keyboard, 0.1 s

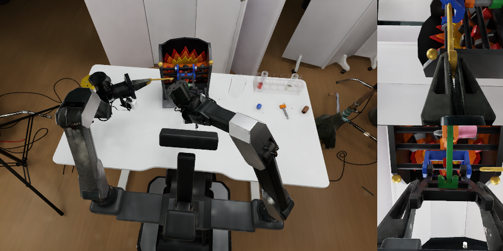R 1 659 543, -5 44 90, -100 -1 -5, 60. L -166 679 599, 92 0 40, 1 100 -1, 7. Camera 902, 1 87 50, 100 -1 0

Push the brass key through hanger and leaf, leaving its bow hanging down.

R> x41 L> d3 r1 w1 x7
